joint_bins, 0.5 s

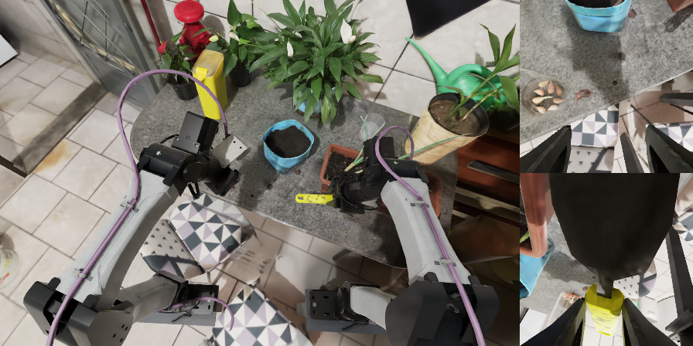R joints -2 79 63 -65 -22 88, 260 -175 171, 16 37 -91, -98 0 -18, 27. L joints -19 75 73 -59 11 22, 288 99 244, 39 -33 -86, -68 -73 -2, 55. Camera -15 14 832, 46 1 -89, 4 -100 1

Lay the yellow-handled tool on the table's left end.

156 172 168 130 121 111 30 101 142 114 162 133 146 147
